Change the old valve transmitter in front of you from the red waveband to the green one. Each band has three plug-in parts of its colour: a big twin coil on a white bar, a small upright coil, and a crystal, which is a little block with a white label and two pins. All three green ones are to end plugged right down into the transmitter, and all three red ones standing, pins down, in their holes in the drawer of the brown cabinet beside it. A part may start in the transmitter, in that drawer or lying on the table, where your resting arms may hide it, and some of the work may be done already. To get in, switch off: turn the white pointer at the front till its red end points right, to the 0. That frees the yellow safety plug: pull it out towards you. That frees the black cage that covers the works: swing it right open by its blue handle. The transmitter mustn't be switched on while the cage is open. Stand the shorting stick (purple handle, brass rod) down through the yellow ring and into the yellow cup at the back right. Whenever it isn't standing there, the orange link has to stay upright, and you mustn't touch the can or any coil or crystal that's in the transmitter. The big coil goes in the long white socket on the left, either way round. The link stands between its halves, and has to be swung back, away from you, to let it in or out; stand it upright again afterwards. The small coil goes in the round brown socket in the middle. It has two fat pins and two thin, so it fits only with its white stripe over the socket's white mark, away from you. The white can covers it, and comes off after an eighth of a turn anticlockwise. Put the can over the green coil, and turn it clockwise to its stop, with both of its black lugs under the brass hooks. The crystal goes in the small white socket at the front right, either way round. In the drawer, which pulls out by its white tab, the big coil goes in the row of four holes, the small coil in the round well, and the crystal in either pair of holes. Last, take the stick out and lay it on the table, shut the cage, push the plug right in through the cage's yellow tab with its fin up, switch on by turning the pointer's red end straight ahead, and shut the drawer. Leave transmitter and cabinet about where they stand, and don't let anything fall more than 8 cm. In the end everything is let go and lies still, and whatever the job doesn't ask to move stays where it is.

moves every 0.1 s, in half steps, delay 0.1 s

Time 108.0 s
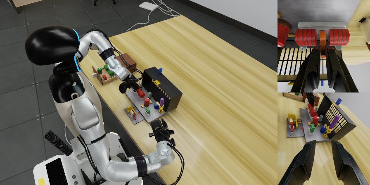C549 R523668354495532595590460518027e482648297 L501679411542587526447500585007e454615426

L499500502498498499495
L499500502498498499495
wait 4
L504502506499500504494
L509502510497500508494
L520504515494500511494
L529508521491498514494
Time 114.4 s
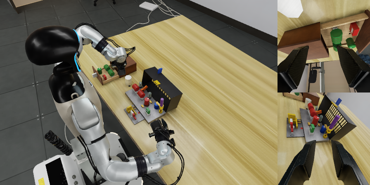C549 R523668354495532595590460518027e482648297 L469674446480588542408499460048e442612430

L447530511510460501500
L471520505506478500500
L490508499503490499500
hold
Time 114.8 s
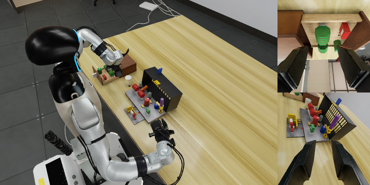C549 R523668354495532595590460518027e482648297 L462678448472586543416501445048e442615431

L499502496
L501502496
L501502496
L501502496
L499502496
L499502496
L499502496
L499502496
L499502496
L499502496
hold
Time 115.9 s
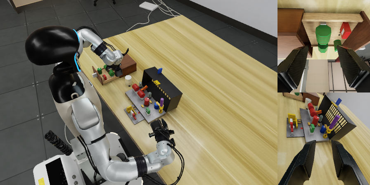C549 R523668354495532595590460518027e482648297 L462678447473586543417501445048e442615431

hold
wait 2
L495516507500500500495
L492528512500500500495
L491532514
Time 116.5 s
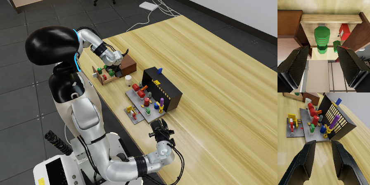C549 R523668354495532595590460518027e482648297 L461681448472586542417500445044e441616431

L499522510
L499518508
L499516508
L499516510
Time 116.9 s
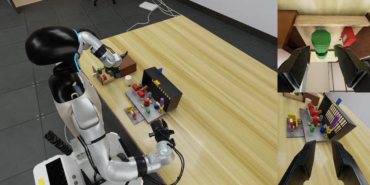C549 R523668354495532595590460518027e482648297 L459684449472586542417500445044e440619431

L499514508
L499514508
L497514508
L500510506
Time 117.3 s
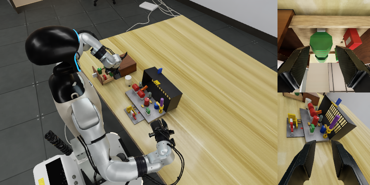C549 R523668354495532595590460518027e482648297 L459687451472586542417500445044e440620431

L501506504500500500460
L501502503500500500460
L500502500500500500471
L500502500498502499472
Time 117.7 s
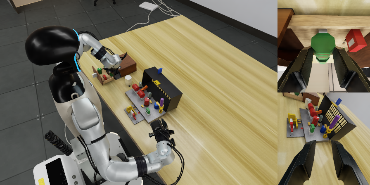C549 R523668354495532595590460518027e482648297 L459687451473586543417501445030e440621431

L500502500498500499472
hold
hold
hold
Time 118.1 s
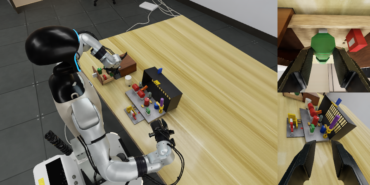C549 R523668354495532595590460518027e482648297 L459687451473587542417501444030e440621431

hold
L498494499
L497484501
L497478501
L501474504
L501466503
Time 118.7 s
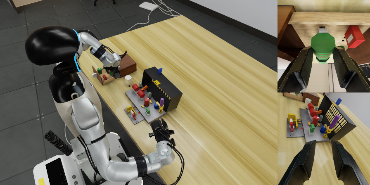C549 R523668354495532595590460518027e482648297 L459685451473587541417500444030e439618432

L501458503
L499450489496516501490
L498448474489534501490
L504444457485558499490
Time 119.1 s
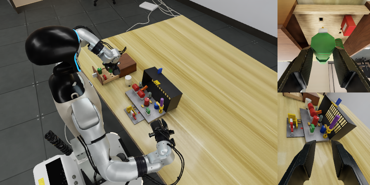C549 R523668354495532595590460518027e482648297 L458677450476588540414499449030e435613432

L512444447485574499490
L522448442490584499490
L529454442495588496490
L536466445500590494490
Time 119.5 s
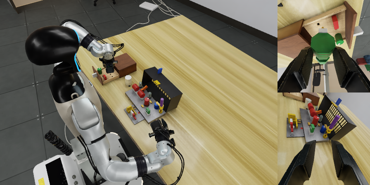C549 R523668354495532595590460518027e482648297 L461668441496592539400499491030e425606431

L539472448503590492490
L544486447503592491490
L546494446503590491490
L547502444504590489490
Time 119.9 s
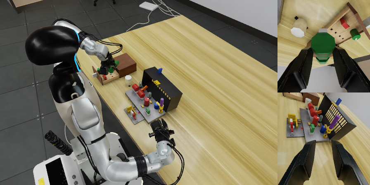C549 R523668354495532595590460518027e482648297 L468665432520592534409504542030e419604429

L545502444504588489490
R495498515489488501500 L541504442504588489490
R491498533478478503500 L538506439504588489490
R479496554462466506505 L536508438502588488490
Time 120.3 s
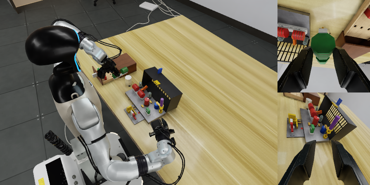C549 R523667356490536593588460525027e485647298 L475666421541589518442510581030e419604429

R470498564451460508505 L532510437501586490490
R457498568440458507510 L530512438503586492490
R451500568436458507508e574444555 L528512438503586492490e533514509
R440498562430464501512e573438565 L525512439503586492490e537516509
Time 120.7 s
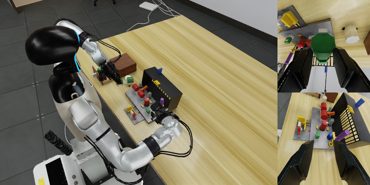C549 R517663369468561573578473557038e496640306 L479668409548587493491513599030e424605430

R436500556427466498508 L530506438504586489490
R425502550427472492507 L533498442505580487490
R428500549427476483500 L525502447505572491490
R434504537436484478500e527430607 L517502457504556495490
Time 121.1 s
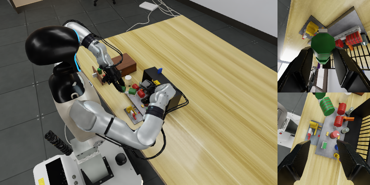C549 R505660381460585535562496578048e506629322 L482670398542586470538514591030e431607431

R445510532445488475500e511432603 L516500465504546495490
R460520518459494477500 L513496481502526494490
R467522516470496481500 L511494493502512494490
R489512509484502486500 L508494501502504494490
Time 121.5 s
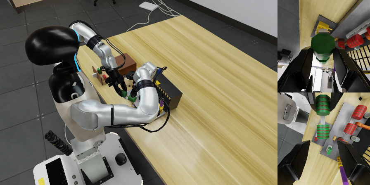C549 R495662385470595508555511583048e508620337 L483671393536586463555513582030e436607431

R502502507493502491500e496482518 L508494501
R509496505500502494500 L508494501
R504494506 L508494501
R504496506 L508494501
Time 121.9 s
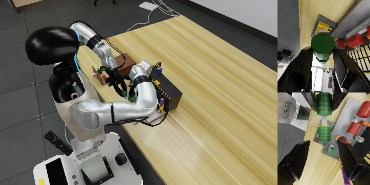C549 R495663385473596504556512582048e508619340 L483671393536586463556513582030e436607431

R504494506 L508494501
R504494506 L508494501
R504494508 L508494501
R504494508 L508494501
R504494508 L506496500
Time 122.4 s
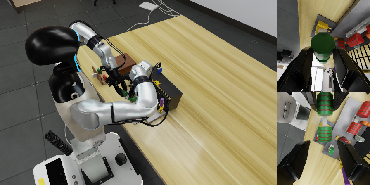C549 R495663385474596504556512582048e508619340 L484670394536585463556512582030e436607431

R504494508 L503498499
R504494508
R504494508
R499510510503500499500
R495522513
R494530513501500503500
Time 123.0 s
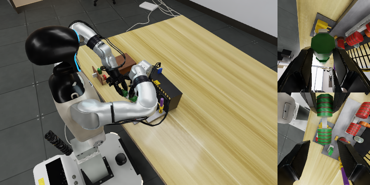C549 R494664386473596505556511582048e508620340 L484670394537585463556511582030e436607431

R497522508
R501520504e499490504
R499518504e501486503
R494518500
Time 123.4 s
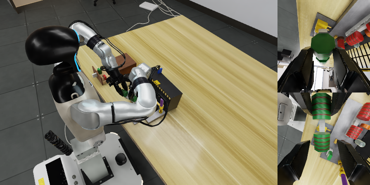C549 R494668387473596506556511582048e507621341 L484670394537585463556511582030e436607431

R494518500
R496516501
R495518502
R497514501
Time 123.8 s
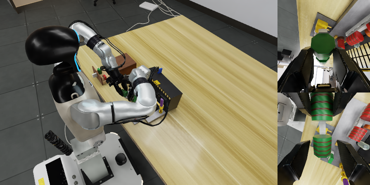C549 R493671387473596505556511582048e507621341 L484670393537585463556511582030e436607431

R499508502500500500460
R501502503501502498460
R501500503501502498466
R501500503501502498471
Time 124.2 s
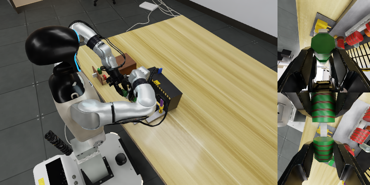C549 R493672387472596505556512582030e507622342 L484670394537585463556511582030e436607431

R499500502500500500471
R499500502500500500471
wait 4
L500500500500500500516
R499500497 L502500501500500500516
